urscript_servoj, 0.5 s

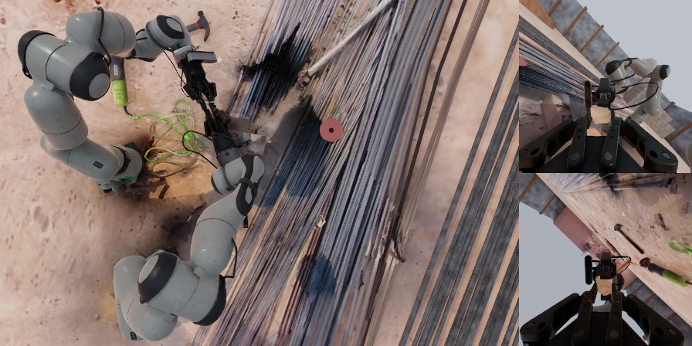R joints -14 34 46 -126 105 122 -25, 444 255 236, 0 100 -1, -71 0 -71, 32. L joints 38 26 -3 -120 -57 72 106, 445 265 232, -1 -100 -1, -70 0 71, 40. Camera 480 -109 1305, 3 6 -100, 92 -40 1
servoj([-0.2377, 0.5888, 0.8050, -2.1941, 1.8313, 2.1307, -0.4450]) # right
rq_move(162) # right
servoj([0.6714, 0.4561, -0.0463, -2.0939, -0.9957, 1.2604, 1.8477]) # left
rq_move(138) # left

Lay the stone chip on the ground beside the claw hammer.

servoj([-0.2377, 0.5875, 0.8044, -2.1941, 1.8313, 2.1293, -0.4438]) # right
rq_move(111) # right
servoj([0.6753, 0.4558, -0.0497, -2.0960, -0.9988, 1.2605, 1.8477]) # left
rq_move(254) # left
